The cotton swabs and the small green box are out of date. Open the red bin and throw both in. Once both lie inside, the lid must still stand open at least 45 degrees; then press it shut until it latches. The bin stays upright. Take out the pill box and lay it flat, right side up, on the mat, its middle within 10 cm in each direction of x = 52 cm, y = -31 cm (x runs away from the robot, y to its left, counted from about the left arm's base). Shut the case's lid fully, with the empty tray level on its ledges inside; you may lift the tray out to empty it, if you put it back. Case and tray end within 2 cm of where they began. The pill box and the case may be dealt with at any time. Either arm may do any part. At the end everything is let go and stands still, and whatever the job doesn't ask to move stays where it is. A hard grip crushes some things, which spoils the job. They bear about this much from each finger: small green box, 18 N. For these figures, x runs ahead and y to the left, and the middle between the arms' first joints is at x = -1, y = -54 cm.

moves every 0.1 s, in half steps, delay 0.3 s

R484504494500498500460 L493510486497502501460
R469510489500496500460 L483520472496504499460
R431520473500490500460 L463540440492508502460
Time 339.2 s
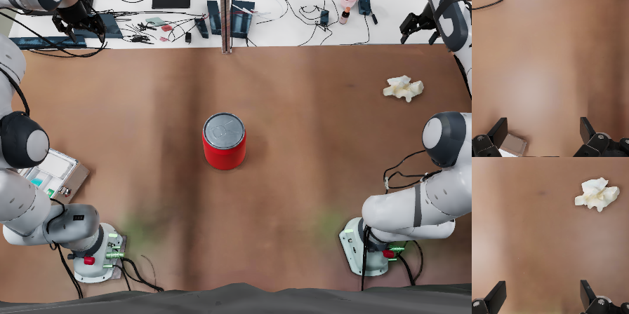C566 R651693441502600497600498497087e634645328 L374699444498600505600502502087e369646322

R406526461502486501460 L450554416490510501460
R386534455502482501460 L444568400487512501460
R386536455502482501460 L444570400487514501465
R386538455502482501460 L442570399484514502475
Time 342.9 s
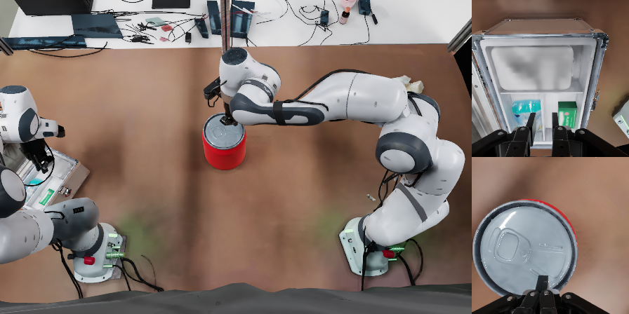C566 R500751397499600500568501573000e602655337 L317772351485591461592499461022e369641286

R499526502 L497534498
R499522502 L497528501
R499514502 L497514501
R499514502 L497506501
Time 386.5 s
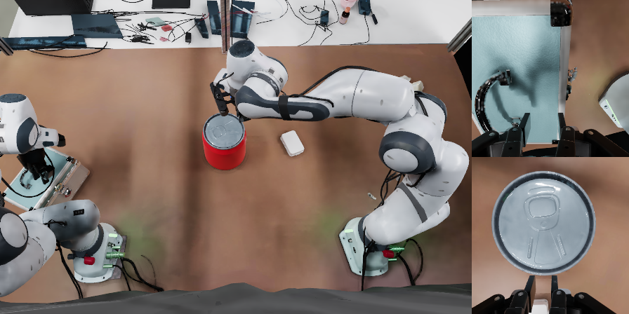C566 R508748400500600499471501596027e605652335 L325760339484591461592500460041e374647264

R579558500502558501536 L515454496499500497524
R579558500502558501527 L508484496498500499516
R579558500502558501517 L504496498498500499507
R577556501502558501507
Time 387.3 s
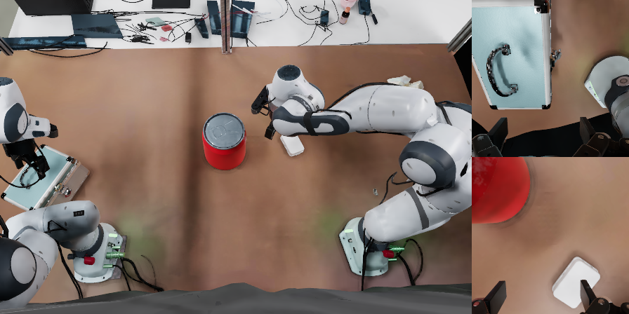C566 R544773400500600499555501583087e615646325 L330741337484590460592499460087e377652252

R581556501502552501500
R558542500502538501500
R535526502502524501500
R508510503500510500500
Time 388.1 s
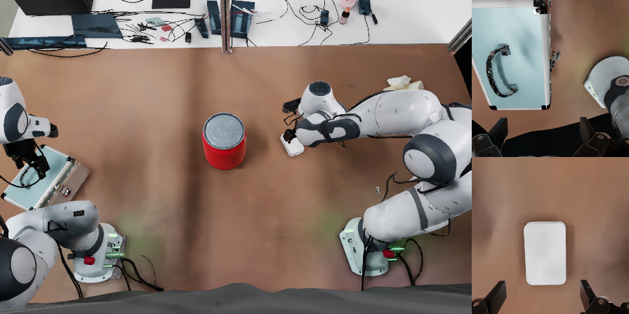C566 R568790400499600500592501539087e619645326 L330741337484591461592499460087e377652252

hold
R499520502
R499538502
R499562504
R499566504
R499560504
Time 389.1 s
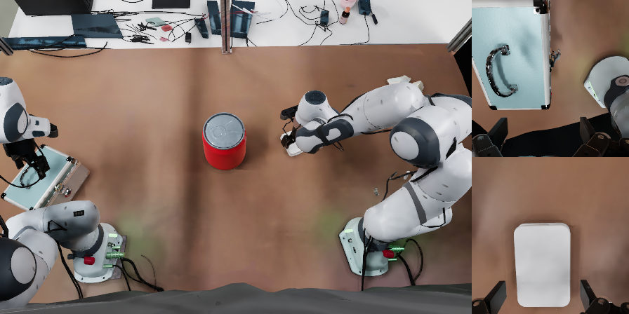C566 R569804400499600500592501539087e616651338 L330741337484590461592499460087e377652252

R498504503
R499496502
hold
hold
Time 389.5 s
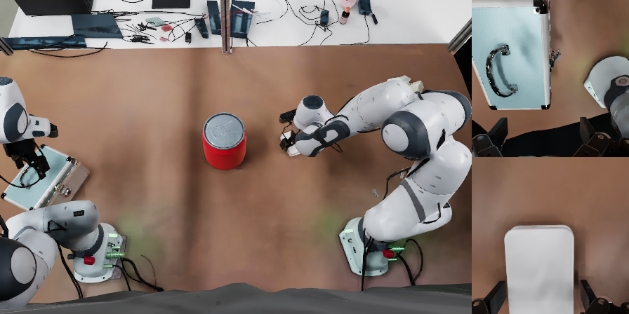C566 R568811400499600500592501539087e614654344 L330741337484590461592499460087e377652252

hold
R501498498503500499460 L515498510501496496500
R501498498503500499460 L530496520498492492500
R498498499500500500460 L564492545494484484500
R499500502500500500460 L591490565490480479500
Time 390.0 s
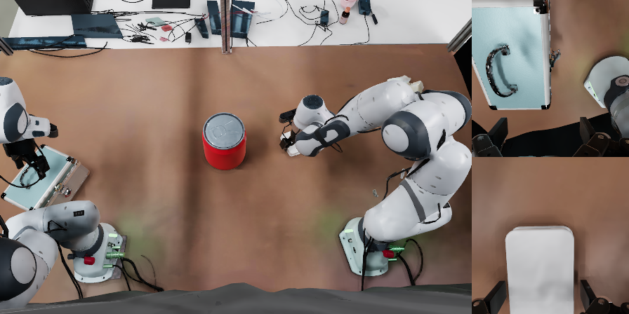C566 R568810400499600500592501539086e614654343 L330741337485591461592498461087e377651254

R499482502500500500460 L610486580489476473500
R498464499500500500460 L611484579487472472500
R484420502496504507460 L610482576487470469500
R471392504492506512490 L612484577487470469500
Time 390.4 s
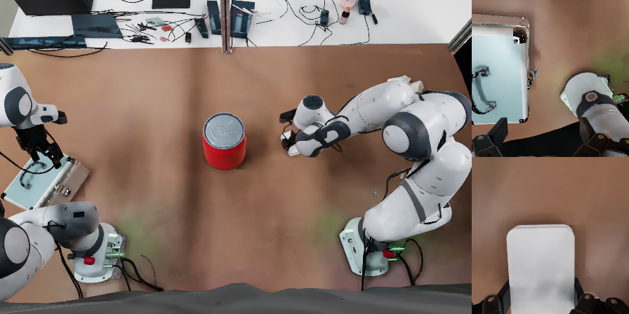C566 R568810401499600501592500539069e615653342 L345740347502590457595485472087e374646265

R433388511482514527490 L613486580488470468500
R405404516474522536490 L611486579488470468500
R388416524470522545490 L611486579488470468500
R393414527470524545490 L612486577488470468500
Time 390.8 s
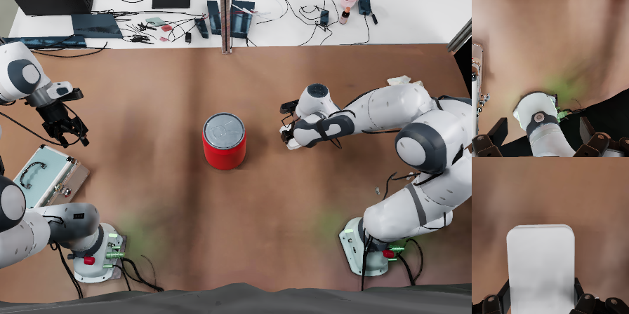C566 R563793402493600498593507535069e618648334 L369736363532582453592462495087e369641285

R392412522469524547490 L612486577488468468500
R393414520470524545490 L611488579488468468500
R395416524472526546490 L613488580488468468500
R398414523472526546490 L615488579486468467500
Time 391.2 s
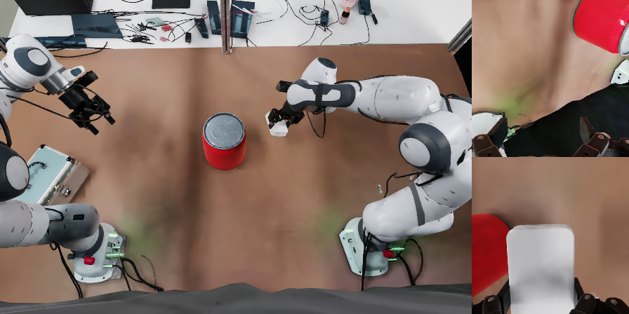C566 R542775406462591482590541513069e619648334 L392733379561567457578441519087e367641300

R396414522471524548490 L613488580488468468500
R397414525471524548490 L611490579488470468500
R397414528472526546490 L613488580488470468500
R397412525473526544490 L613490580488470468500
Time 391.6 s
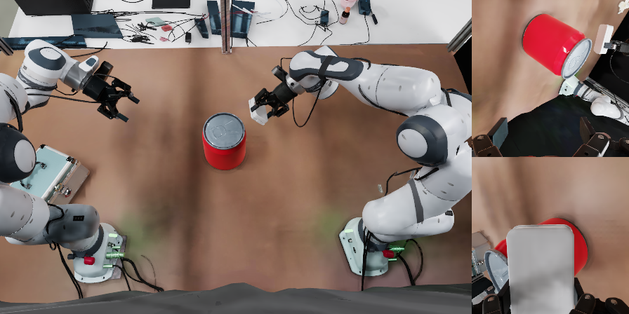C566 R520757411431568475572568485069e620651339 L415729395584545469555427541087e367643311

R394408526473526544490 L613490580488470471500
R393412527473526544490 L614490578488472471500
R399416529473526540490 L608490577489474473500
R401420526474524538490 L603494573491476474500
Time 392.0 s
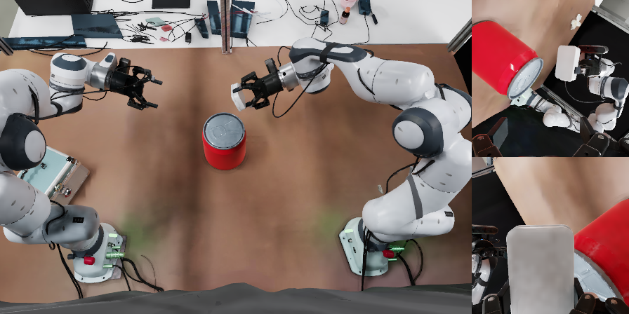C566 R498738416409536480541581458069e619655346 L438726412597522487525421556087e369646321

R430440518484516528490 L571496552494484484500
R455464513491510518490 L547498534495490489500
R484484509496504507490 L516500516498496496500
R493492503 L507504504
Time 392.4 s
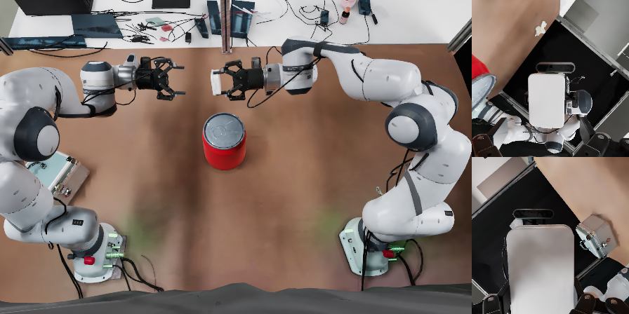C566 R478721421400506492510578438069e617659352 L459723427600502504499423563087e372650329

L504506498
L504506498
L504506498
L501506498
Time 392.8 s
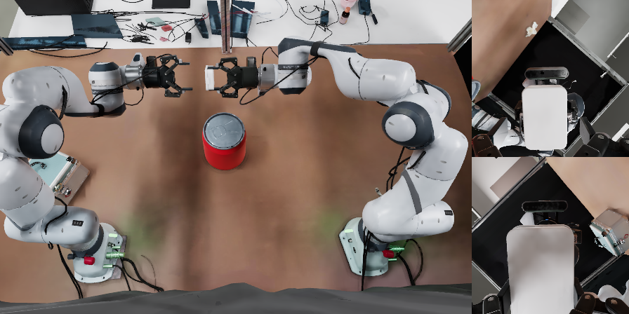C566 R474718423400500495503576435069e615661354 L463723430600499507495423564087e374651332

hold
hold
hold
hold
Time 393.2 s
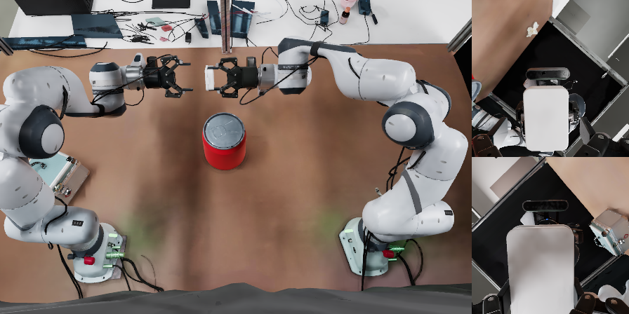C566 R474718423400500495503576435069e615661354 L463723430600499507495423564087e374651332

L512500501
L526498501
L549498502
L563496503
L559498506
L549498506
L534500506
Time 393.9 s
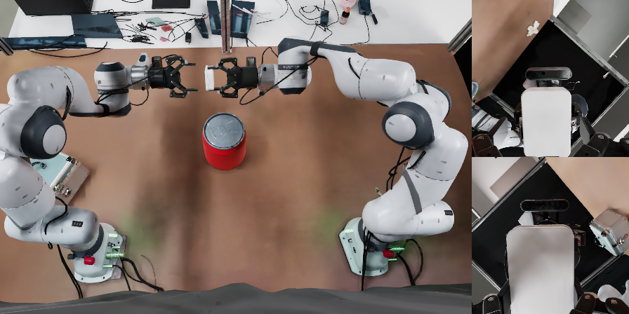C566 R474718422400500495504576435069e615661354 L469723429600499506496424564087e375652333

L531500504
L517500504
L505500503
hold
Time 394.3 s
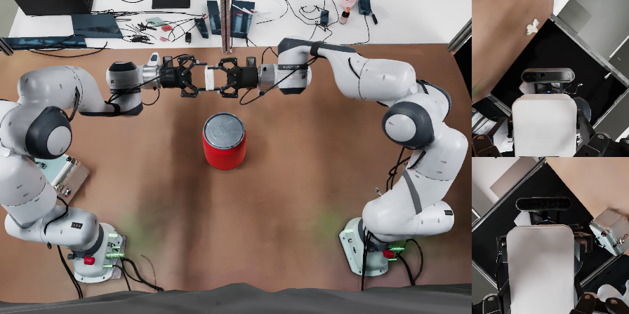C566 R474718423400500495504576435069e615661354 L479723430600499506496424564087e378653334

hold
hold
hold
L503498499500498500460
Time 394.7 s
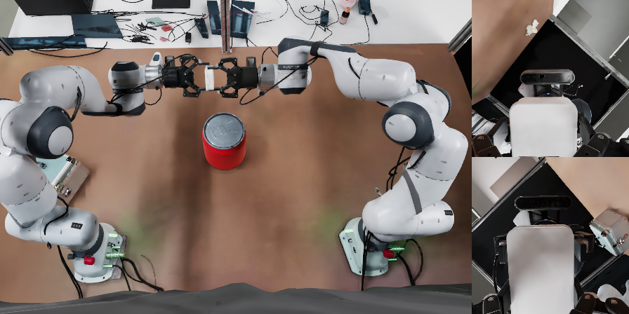C566 R474718423400500495504576435069e615661354 L480723430600500507495424564087e378653335

L503500499500498500460
L501500498500498500460
L498498499500500500460
L498498499500500500460
L500500500500500500460
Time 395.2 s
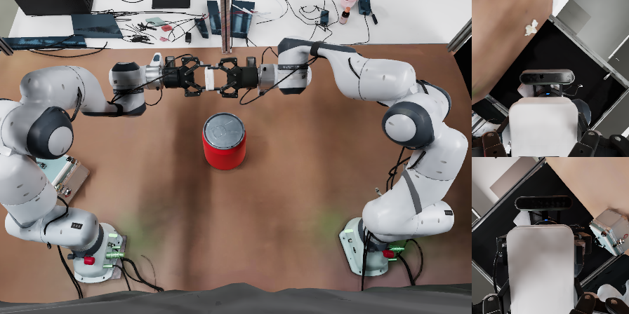C566 R474718422400500495504576435069e615661354 L480723430600499507495424564074e379653335

L500500500500500500460
R502500501500502500518
R502500501500502500518
R521500502500502500518 L498500499
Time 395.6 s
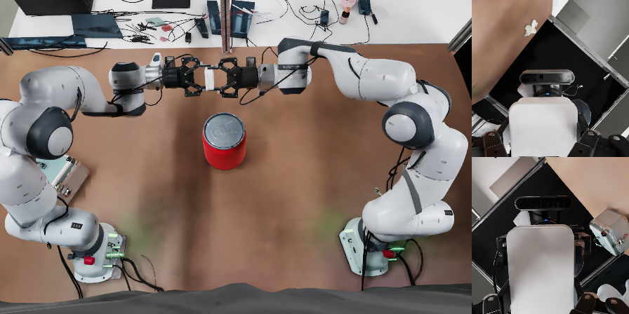C566 R474718422400500495504576436069e615661354 L480723430600499507495424564074e378653334

R539500502500500500512
R584500503 L482500498
R613500503 L468500498
R598500498 L439518498501500510490
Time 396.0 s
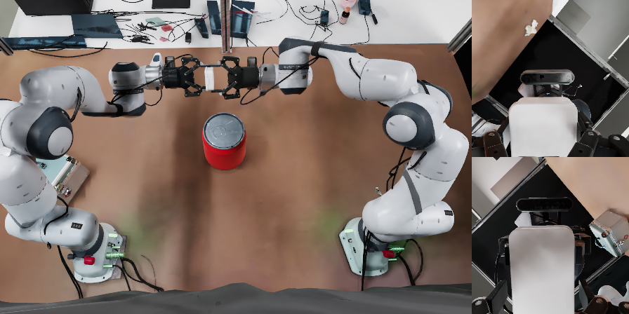C566 R476718423400501496503576435086e617660352 L480723430600499507495424564074e378653334

R563498496 L423536497498500521490
R516502494 L431566495496500538490
R505502496 L449586497496500550490
L464596500496500557490
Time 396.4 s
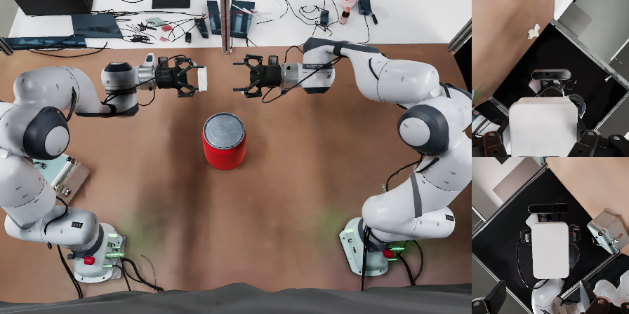C566 R495717424400500496503576435087e623654346 L471726430600504508498423564074e377652333

L461592501496500557490
L455590503496500557490
L455588503496500557490
L458590501496500557490
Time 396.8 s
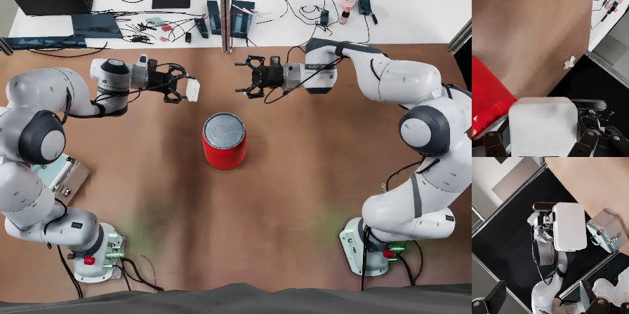C566 R497718424400500496503576435087e623654346 L460744430592539507525429566073e377650329

L457592503496500557490
L456592504496500557490
L455590506496500557490
L452590507496500557490
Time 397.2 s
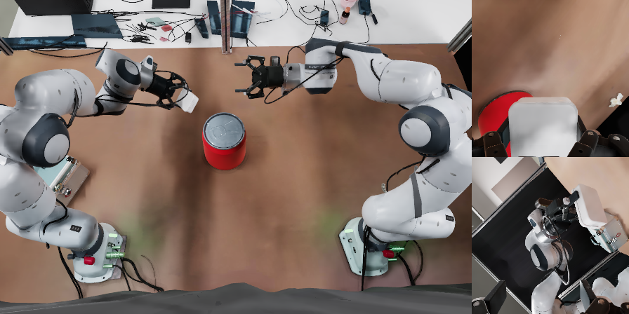C566 R497718424400500495503576435087e623654346 L451762429568573506551447568073e380651329

L452592507497500558490
L451592508498500557490
L454592508499498555490
L467586507499498538490
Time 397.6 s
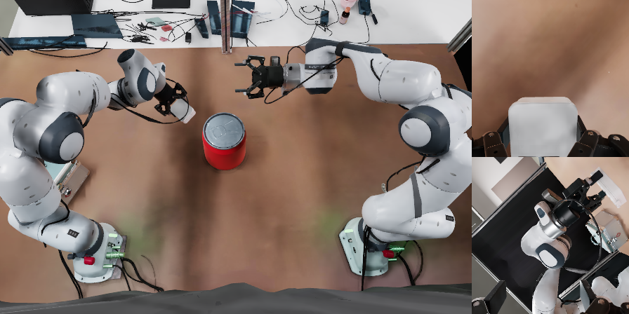C566 R497718424400500495503576435087e623654346 L441782429534594502568474569073e386655335

L483580508498500521490
L493558507
L496544507
L504524505
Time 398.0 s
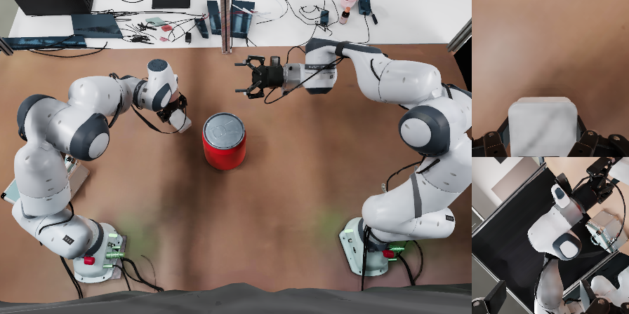C566 R497718424400500495503576435087e623654346 L433801429502600501572498569073e396663341

L505522503
L502512504
L503506502
hold
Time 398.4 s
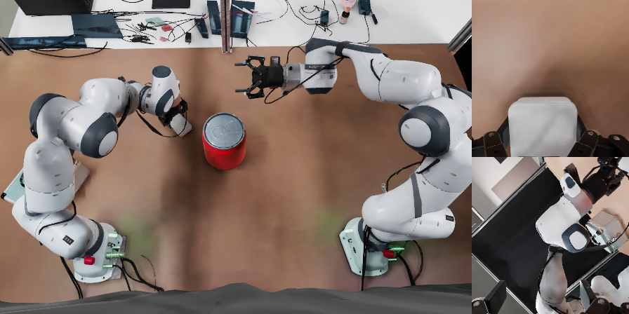C566 R497718424400500495503576435087e623654346 L432809430500600501572499569073e399668345

hold
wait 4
L500502500501500498514
L500502500500500500514
L498500499500500500514
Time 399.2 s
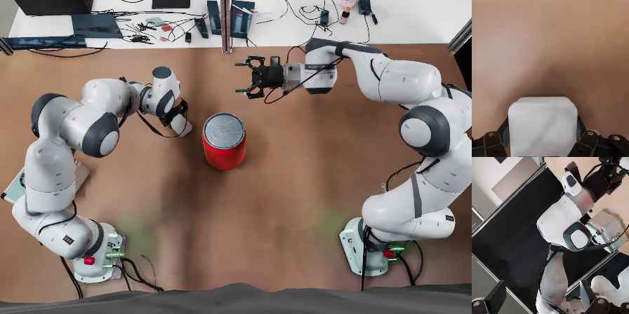C566 R497718424400500495503576435087e623654345 L432810430501600501572499569073e399668346

L500498500500500500509
L501478503
L500466500
L498428499
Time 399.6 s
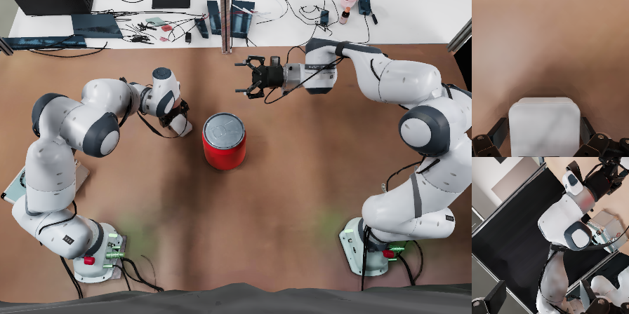C566 R497718424400500495503576435087e623654345 L433811430501600501572499569087e399668346

L495402497
L493386496
L496390495
L497426498
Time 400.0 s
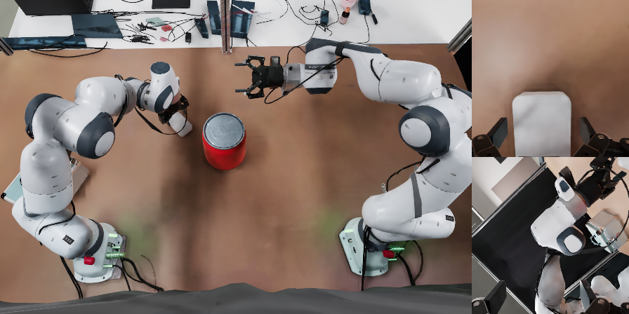C566 R497718424400500495503576435087e623654345 L433801431502600501572498569087e397664342

L497454498
L497486498
L498496499
hold
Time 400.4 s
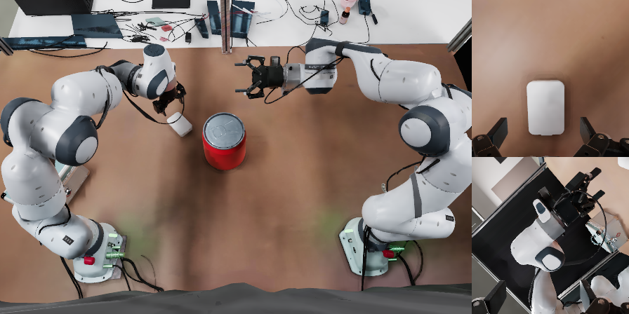C566 R497718424400500495503576435087e623654345 L433781430502600501572498569087e392656334

hold
hold
hold
hold
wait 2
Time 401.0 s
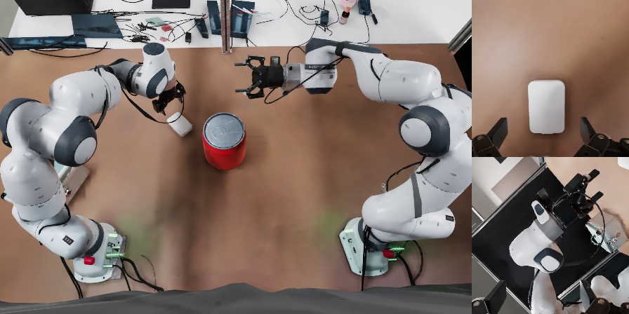C566 R497718424400500495503576435087e623654345 L433780430501600501572499569087e392656334

hold
hold
hold
hold
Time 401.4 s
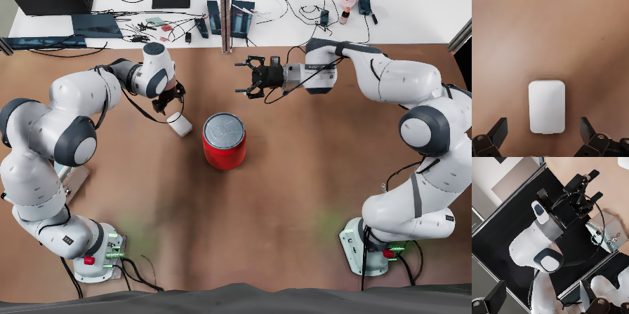C566 R497718424400500495503576435087e623654345 L433780430501600501572499569087e392656334

hold
hold
hold
hold
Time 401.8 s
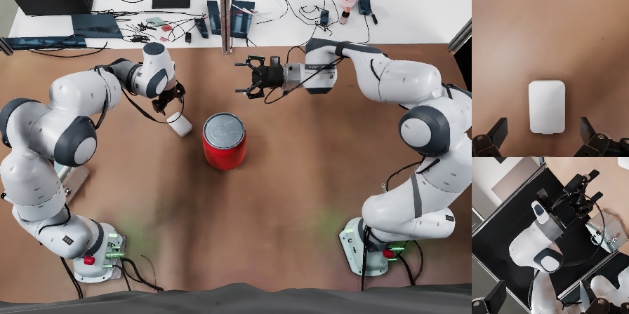C566 R497718424400500495503576435087e623654345 L433780430501600501572499569087e392656334

hold
hold
hold
hold
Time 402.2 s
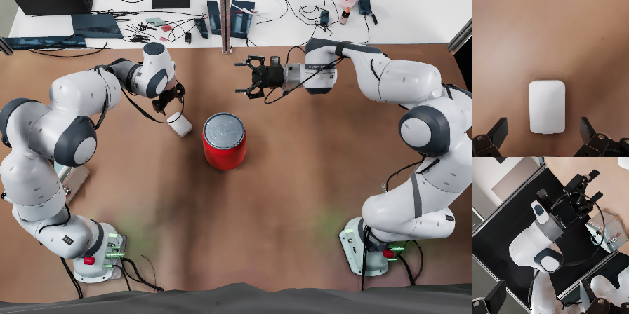C566 R497718424400500495503576435087e623654345 L433780430501600501572499569087e392656334

done
